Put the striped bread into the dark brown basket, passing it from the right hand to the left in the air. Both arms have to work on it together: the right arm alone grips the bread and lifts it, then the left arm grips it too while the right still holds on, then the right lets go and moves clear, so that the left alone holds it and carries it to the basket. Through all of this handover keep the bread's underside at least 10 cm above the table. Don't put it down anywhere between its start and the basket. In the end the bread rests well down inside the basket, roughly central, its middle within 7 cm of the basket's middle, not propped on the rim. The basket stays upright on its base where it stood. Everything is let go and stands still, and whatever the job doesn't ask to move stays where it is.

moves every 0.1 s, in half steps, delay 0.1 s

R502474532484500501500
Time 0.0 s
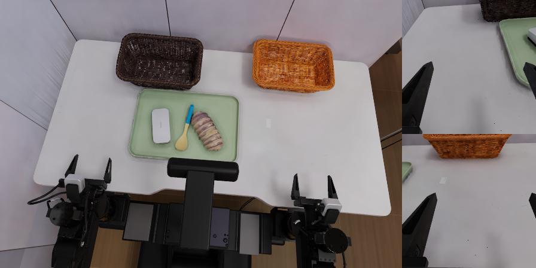C570 R582691287507504600600503493094 L417693301506511599600506493094

R504448564468500504500
R504452598454500505500
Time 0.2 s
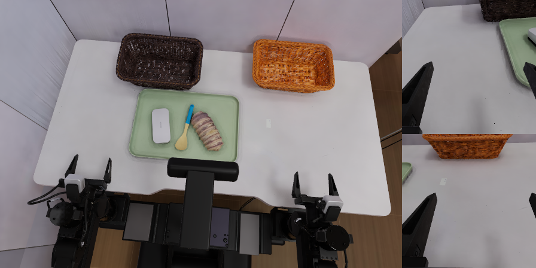C570 R583686291507510599600502493094 L417693301506511599600506493094

R506466620448498503500
R470488632448486505500
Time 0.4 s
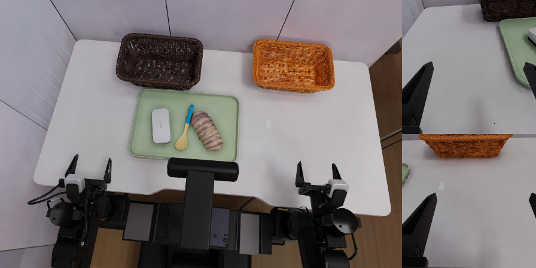C570 R583682299507522597600502492094 L417693301506511599600506493094

R439500640448474507500
R396518625452464505500
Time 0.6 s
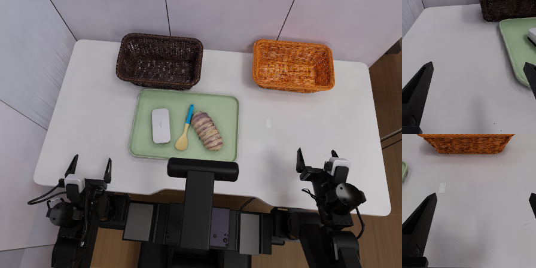C570 R580680310501534594600504498094 L417693301506511599600506493094

R376530606458462503500
R364540571464462498500
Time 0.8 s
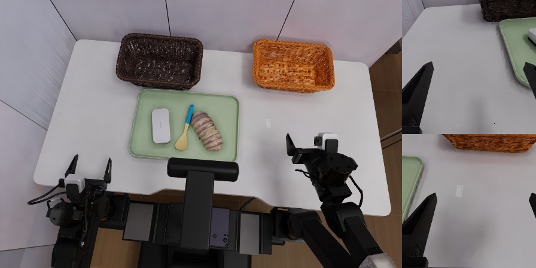C570 R568681321488546588599506511094 L417693301506511599600506493094

R371540548470468496500
R364538529476468494500
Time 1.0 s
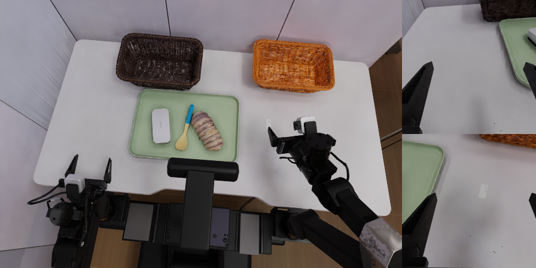C570 R559684324482553583598506518094 L417693301506511599600506493094

R363540519477470491500
R364544501479470489500
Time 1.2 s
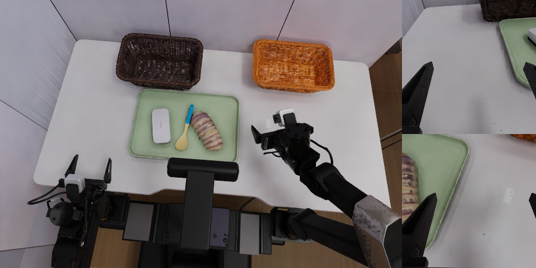C570 R543687327473560575595505529094 L417693301506511599600506493094

R365544491481472489500
R376542480485476487500
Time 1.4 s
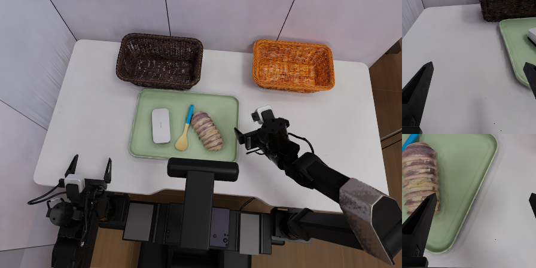C570 R534690327470564571593504536094 L417693301506511599600506493094

R388540475487478487500
R412534474489482491500
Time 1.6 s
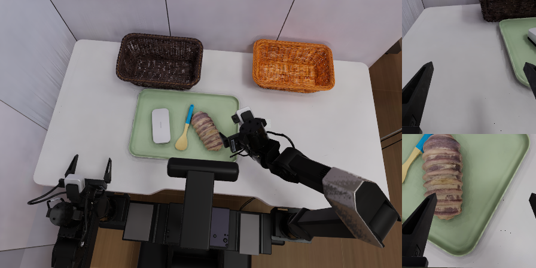C570 R520694324467569564590502544094 L417693301506511599600506493094

R432528476494486492500
R457520483496492494500
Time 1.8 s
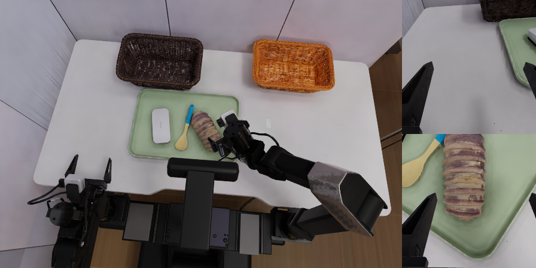C570 R513697322466572561587500549094 L417693301506511599600506493094

R469512488498494496500
R486506493
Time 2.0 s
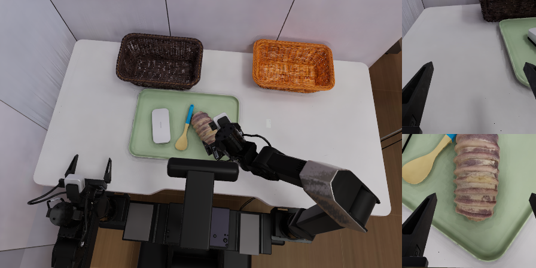C570 R510698321466573560586499550094 L417693301506511599600506493094

R492504497
hold
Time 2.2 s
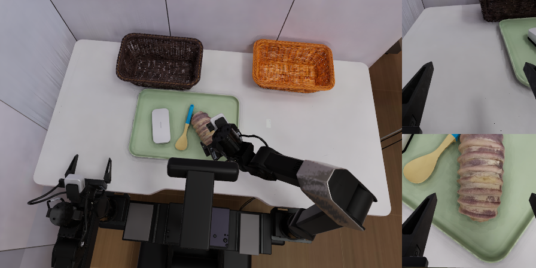C570 R510698320466573559586499551094 L417693301506511599600506493094

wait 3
R498514500498500502492
R498530504498500502492
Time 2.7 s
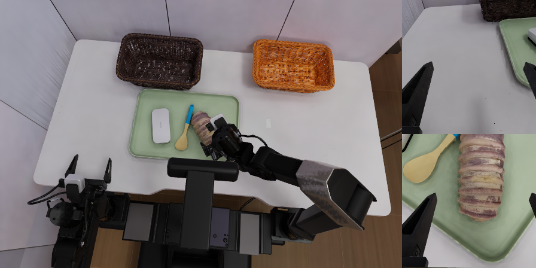C570 R509698321465572560586500551091 L417693301506511599600506493094

R499552508498500500495
R499570510
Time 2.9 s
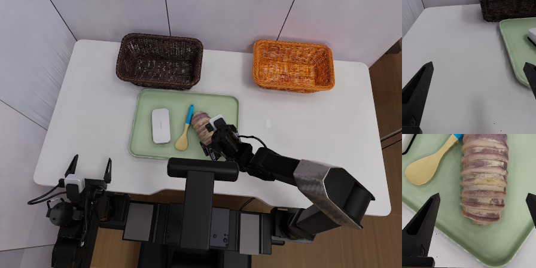C570 R508702321464572559586501551086 L417693301506511599600506493094

R501568510
R503558508
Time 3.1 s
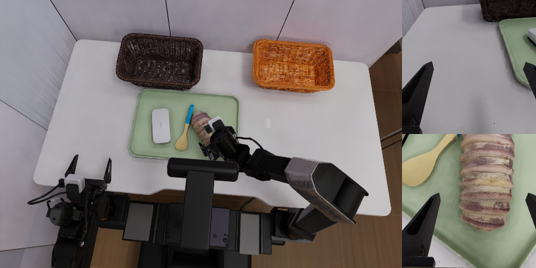C570 R508708322464572559586501551086 L417693301506511599600506493094

R503540508
R502528506
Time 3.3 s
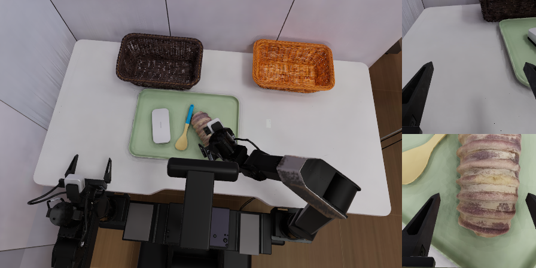C570 R507712323465573559586500551086 L417693301506511599600506493094

R502516504500500500460
R502508502500500500460
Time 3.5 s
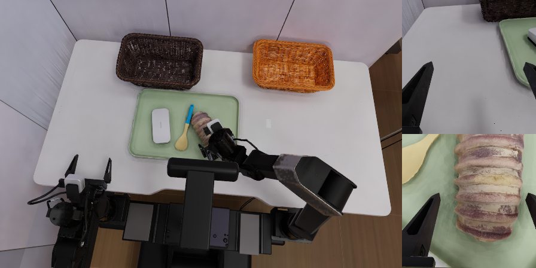C570 R507713323465572559586500551073 L417693301506511599600506493094

R502504502498500500460
R502502500498500500460
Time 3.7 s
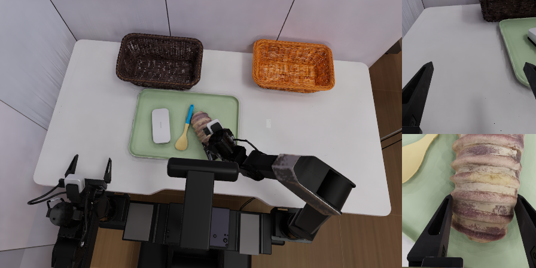C570 R507714323464572559586500551058 L417693301506511599600506493094

R502502502500500500460
R504502500500500498460
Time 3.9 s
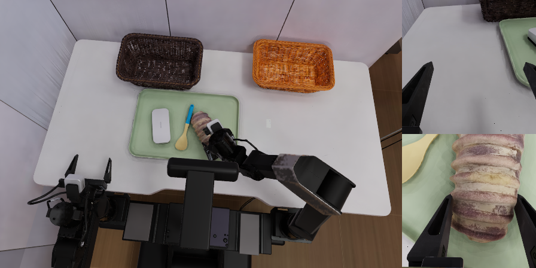C570 R507714323464573559586501551058 L417693301506511599600506493094

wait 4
R500482502500498500490 L502456532482500501500
R500466500502496500490 L504412566464500502500
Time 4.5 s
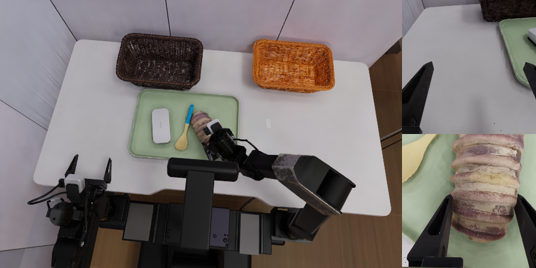C570 R508714323465573558586500552058 L417691302506512599600506493094

R502436502504486500490 L506406602450500503500
R496410506508478501490 L508414630440500504500
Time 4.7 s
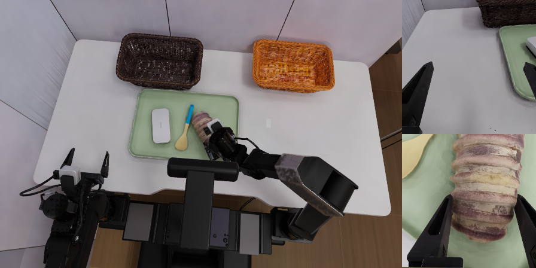C570 R509711322464575556583498556058 L418682306506519598600506493094

R499394514512470503490 L539430644439516514500
R499396516514462501490 L570440650441534524500
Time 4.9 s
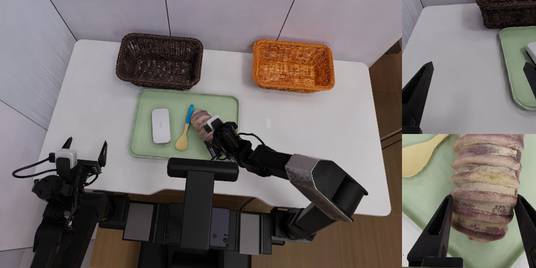C570 R508702323458573554576495565058 L418675313506530595599507492094

R503410518516458499490 L609458641446554533500
R503422520516458499490 L638474627450566537500
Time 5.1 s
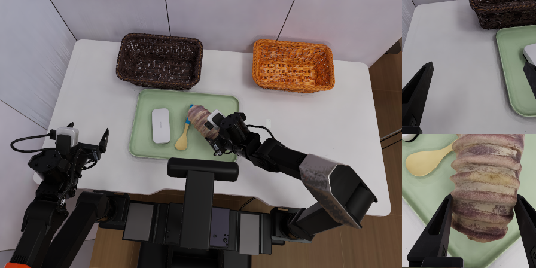C570 R508695324453572551567492573058 L422671320511538592598510484094

R507440520516456499490 L661492602459572541500
R507448520516456499490 L669504575464572540500
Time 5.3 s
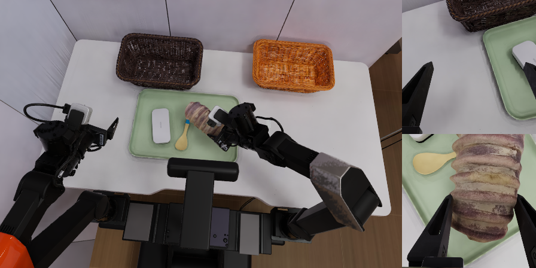C570 R509688326444570544550486585058 L434667330525552582590519461094

R507458520514456497490 L669514543472570538500
R505464520514456497490 L654520520478562533500
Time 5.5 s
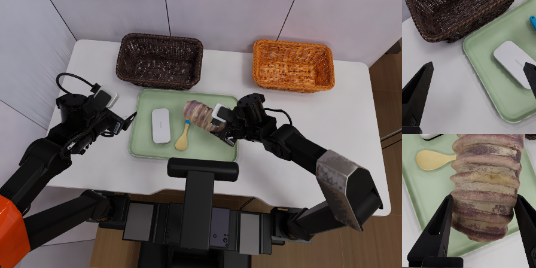C570 R510684327438568538534481592058 L450666335536562570575526439094

R505474522514456495490 L640522497482556533500
R505482522512456495490 L635518485488554531500
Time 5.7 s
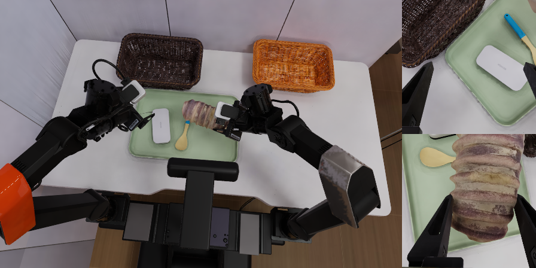C570 R511681328433568530518475595058 L463667334541569560559530425094

R503486522512458495490 L624520472490552529500
R503492520510462495490 L614522465492548527500
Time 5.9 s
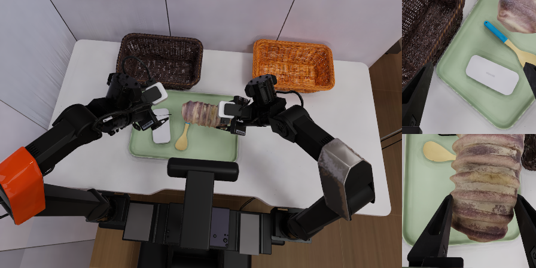C570 R511679330430568523502470595058 L474667332544574551542533415094

R503496516508472497490 L588520466493538522500
R501498514506478498490 L570516469495530516500
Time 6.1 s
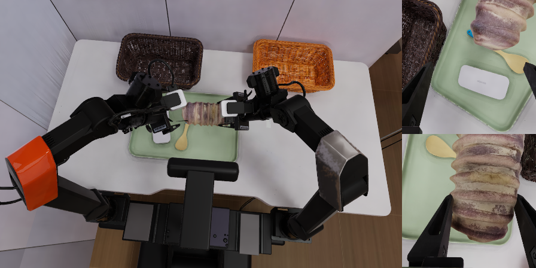C570 R512679331429569517491467594058 L483668328545578543528534410094

R499498508504486498490 L545514479497520512500
R499498508502492500490 L531510486499512508500
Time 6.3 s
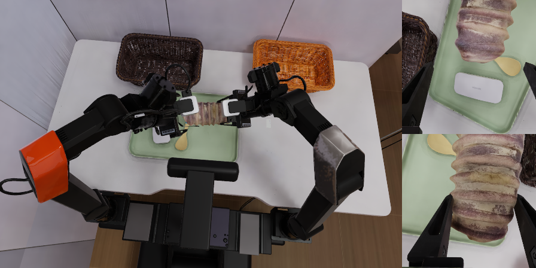C570 R512679332429569514485466593058 L487669326545581539520534408094

R498498504 L516506493500506504500
L508502497
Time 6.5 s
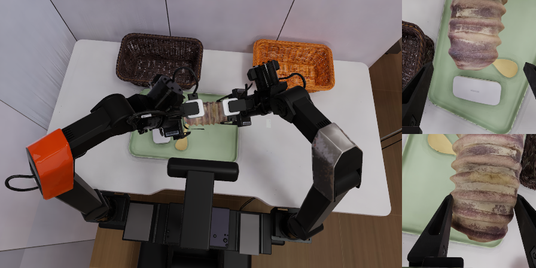C570 R512679332429569513484466593058 L489670325544581538517534407094

hold
hold
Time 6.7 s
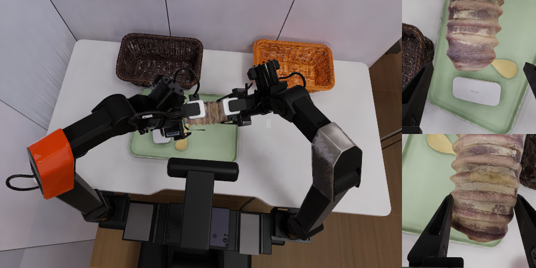C570 R512679332429569513483466593058 L489670325544581538517534407094

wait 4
L504510508500504500492
L509520515500508502492
L516534525498508502495
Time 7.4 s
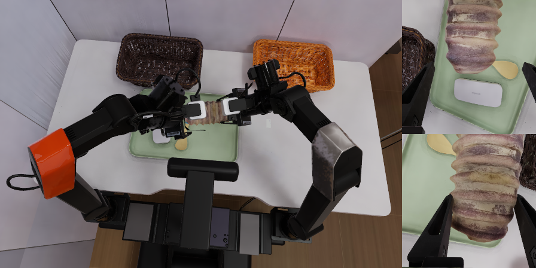C570 R512679332429569513483466593058 L491670325546581537513535407087

L518550533496508502500
L518550531498506502500
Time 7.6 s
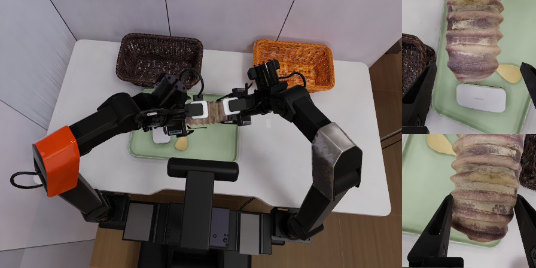C570 R512679332429569513483466593058 L493674328547581535510535407087

L514544525
L511530515
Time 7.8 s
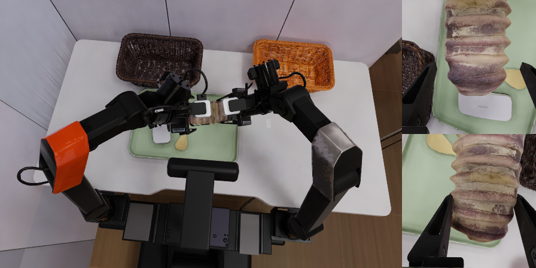C570 R512679332429569513483466593058 L494678330547581535508535407087

L507522510
L502512506498500500460
